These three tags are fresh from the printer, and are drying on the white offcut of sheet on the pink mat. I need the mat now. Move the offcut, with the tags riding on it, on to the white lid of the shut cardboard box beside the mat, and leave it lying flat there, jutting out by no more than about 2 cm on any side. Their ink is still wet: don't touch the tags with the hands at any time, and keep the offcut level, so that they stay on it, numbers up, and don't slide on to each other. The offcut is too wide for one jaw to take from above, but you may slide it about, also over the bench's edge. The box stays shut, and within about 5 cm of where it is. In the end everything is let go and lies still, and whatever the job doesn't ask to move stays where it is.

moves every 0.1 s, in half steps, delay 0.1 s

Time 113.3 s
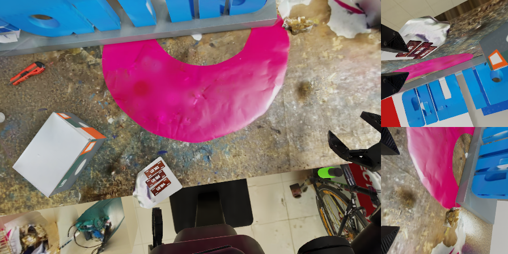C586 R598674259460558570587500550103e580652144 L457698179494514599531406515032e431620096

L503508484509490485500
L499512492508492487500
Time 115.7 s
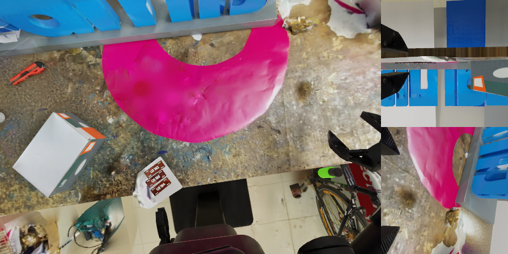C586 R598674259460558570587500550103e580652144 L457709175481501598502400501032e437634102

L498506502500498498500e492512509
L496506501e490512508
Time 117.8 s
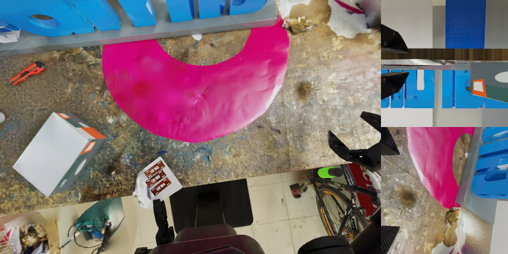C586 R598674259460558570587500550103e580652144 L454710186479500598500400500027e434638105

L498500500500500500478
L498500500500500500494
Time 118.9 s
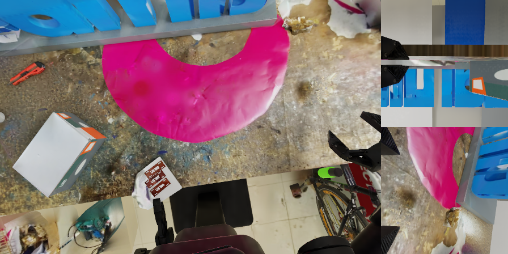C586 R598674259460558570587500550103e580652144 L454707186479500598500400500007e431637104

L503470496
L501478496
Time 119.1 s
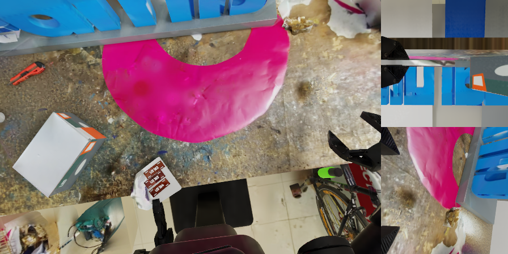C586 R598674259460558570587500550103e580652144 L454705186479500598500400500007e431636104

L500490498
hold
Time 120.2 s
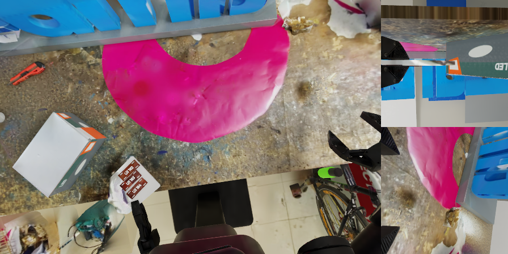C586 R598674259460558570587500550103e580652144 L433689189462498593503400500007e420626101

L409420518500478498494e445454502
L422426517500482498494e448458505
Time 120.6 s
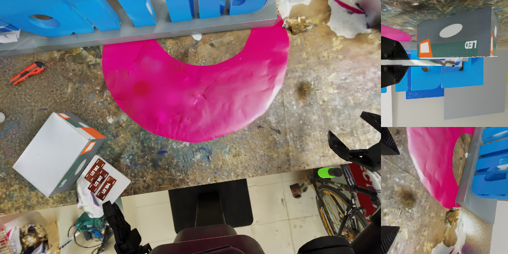C586 R598674259460558570587500550103e580652144 L418676192451499587502400500007e411620102

L474470508499494496494e479480504
L489490502e491490503
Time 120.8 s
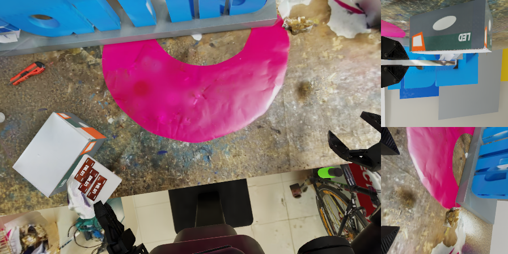C586 R598674259460558570587500550103e580652144 L415672193448500585500400500007e408617102

L496498499
hold
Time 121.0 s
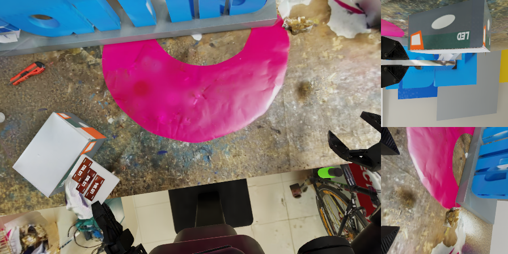C586 R598674259460558570587500550103e580652144 L414671193448501585499400500007e408616103

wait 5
L493502507e502502500
L474508522502498500494e504502499
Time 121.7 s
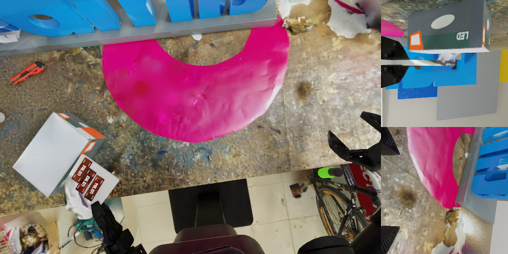C586 R598674259460558570587500550103e580652144 L414671193447501585499400500007e408616102

L450512540504498499494e509502497
L429512554e511502494
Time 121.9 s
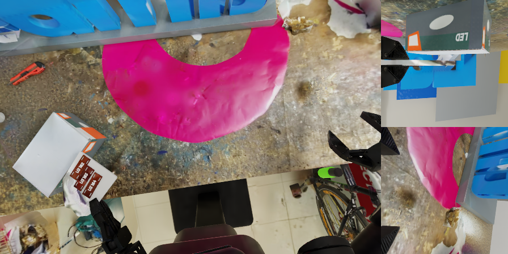C586 R598674259460558570587500550103e580652144 L409673198447501585498400499007e408616102

L416504560e513500494
L413496558e513500494
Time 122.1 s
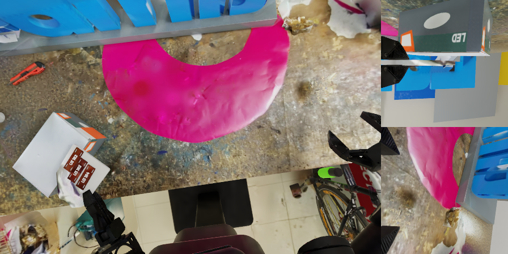C586 R598674259460558570587500550103e580652144 L403674203447501585497400499007e409616102

L420490551499500506494e511500494
L434488539499500506494e511500496
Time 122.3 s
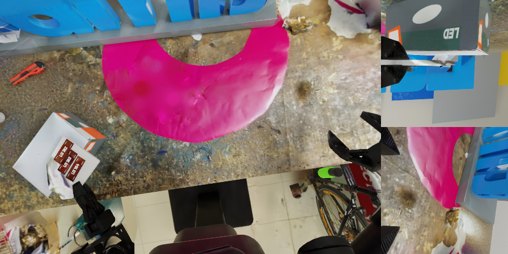C586 R598674259460558570587500550103e580652144 L395674209448501585498400499007e410616101

L457490523e507500495
L481496507e504498499
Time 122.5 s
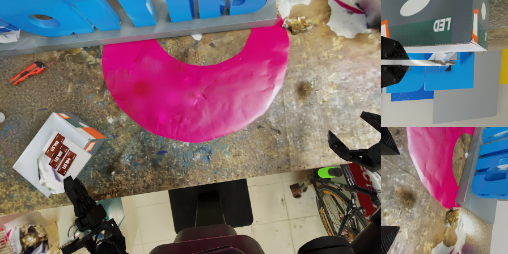C586 R598674259460558570587500550103e580652144 L389673212448500585499400499007e410616101

L494500501
hold
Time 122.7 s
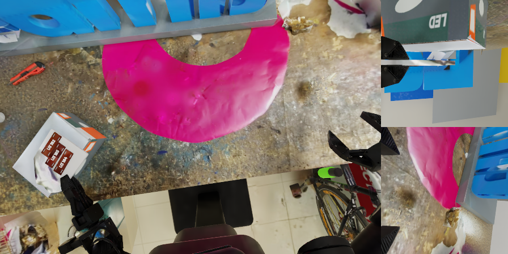C586 R598674259460558570587500550103e580652144 L388672213448499585500400499007e411616101

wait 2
L502514500498500500494
L504524501
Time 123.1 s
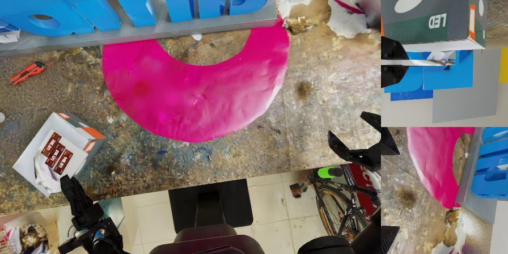C586 R598674259460558570587500550103e580652144 L388673213448500585500400500007e411616101

L508530501500502500494
L506518503
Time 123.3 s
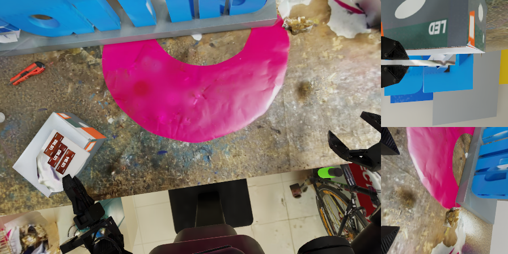C586 R598674259460558570587500550103e580652144 L388676213448500585500400500007e411618101

L502512500
L502508500
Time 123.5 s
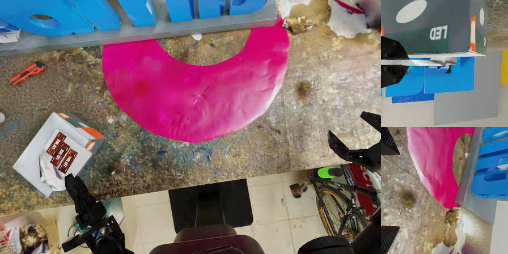C586 R598674259460558570587500550103e580652144 L389677213448500586500400500007e411619102

L502510500
L502510500
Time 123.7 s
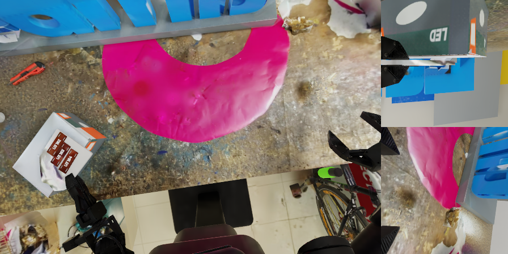C586 R598674259460558570587500550103e580652144 L389678213448500586500400500007e411619102

L502506500
hold
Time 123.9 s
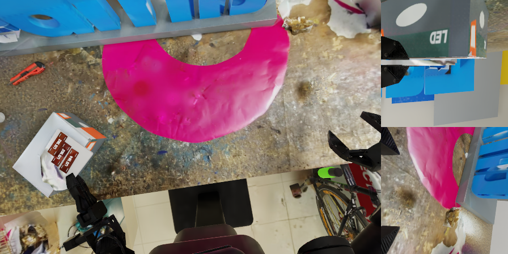C586 R598674259460558570587500550103e580652144 L389679213448500586500400500007e411620102

L502502500500500500525
L502502500500500500525
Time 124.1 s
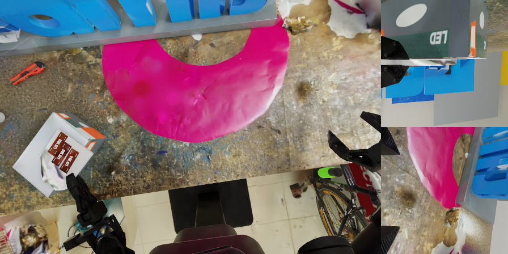C586 R598674259460558570587500550103e580652144 L389679213448500586500400500010e411620102

L502500500500500500520
L502500500500500500508
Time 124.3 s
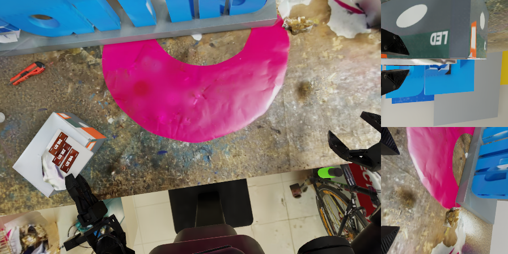C586 R598674259460558570587500550103e580652144 L389679213448500586500400500026e411620102

hold
hold
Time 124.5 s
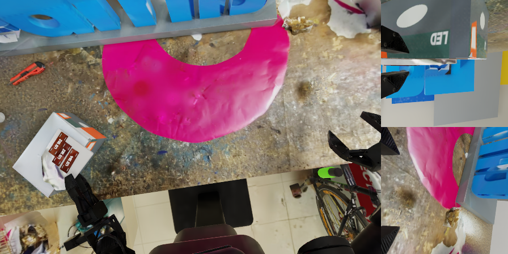C586 R598674259460558570587500550103e580652144 L389679213448500586500400500030e411620102

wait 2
L512500502500494500500
L522498502500488500500
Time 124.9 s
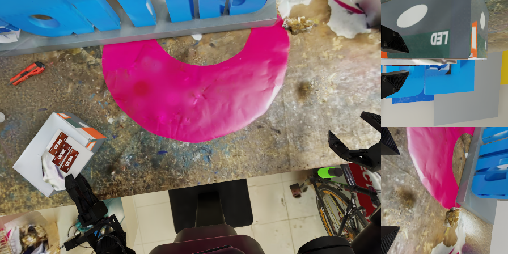C586 R598674259460558570587500550103e580652144 L389679213448500585500400500030e412621102

L530498505502486498500
L530500505502486498500
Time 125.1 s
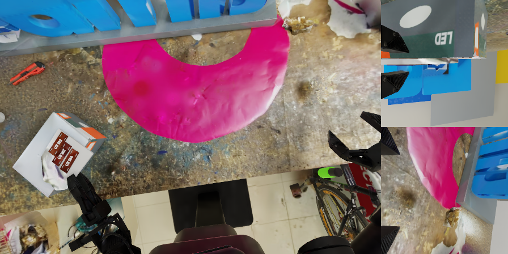C586 R598674259460558570587500550103e580652144 L392679213443500582501400500030e417625102

L530500505500486498500
L526500505500490498500
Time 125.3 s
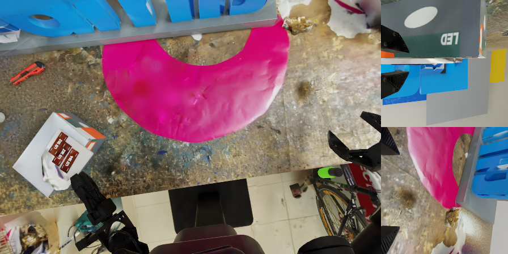C586 R598674259460558570587500550103e580652144 L394679213440500580501400500030e420628102

L525498507502490498500
L526498505500488498500
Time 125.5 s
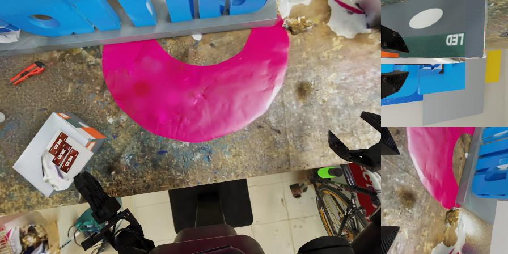C586 R598674259460558570587500550103e580652144 L397678214437500578501400500030e423632103

L526500505500488498500
L513492504502494498500
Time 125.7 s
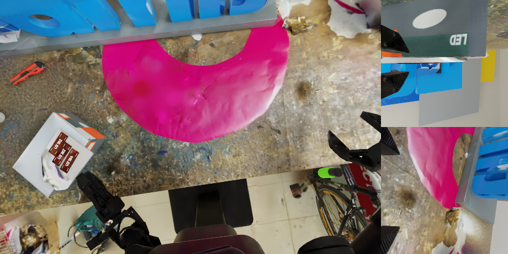C586 R598674259460558570587500550103e580652144 L399678214434500575501400500030e427635104

L503486507
L497484506
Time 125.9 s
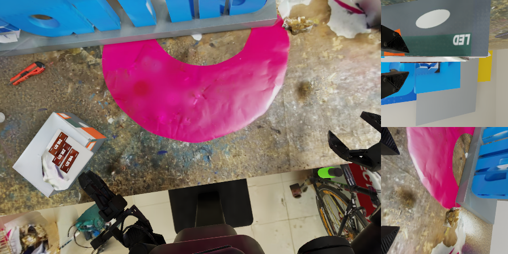C586 R598674259460558570587500550103e580652144 L400677214432500574500400500030e429636105

L495486505
L490492508
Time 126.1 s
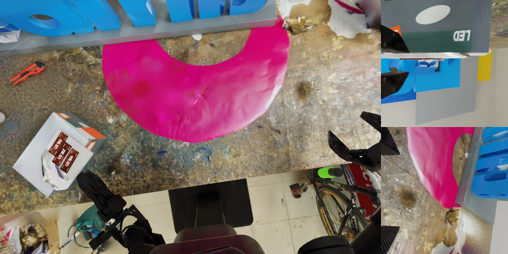C586 R598674259460558570587500550103e580652144 L400676215432499573500400499030e428636105

L486498510
L482498511
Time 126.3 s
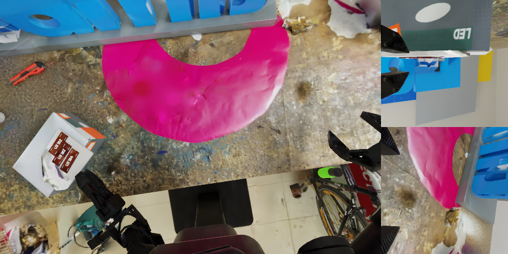C586 R598674259460558570587500550103e580652144 L399675216432500574500400500030e428636105

L483498513
L486498512
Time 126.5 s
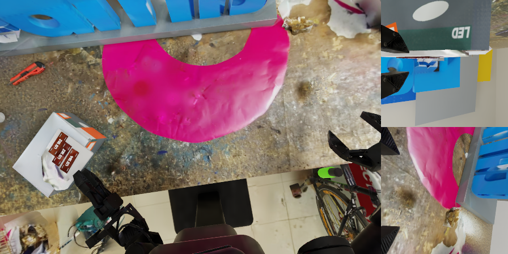C586 R598674259460558570587500550103e580652144 L398675217432500574500400500030e427637105

L486498510
L488498510
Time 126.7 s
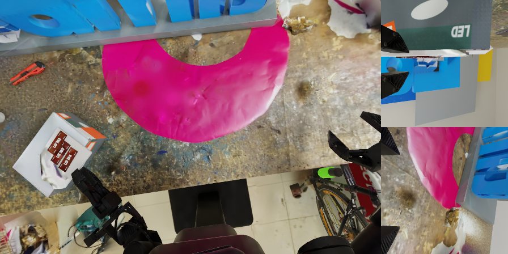C586 R598674259460558570587500550103e580652144 L396675217432500574500400500030e426637106

L490498510
L490500508
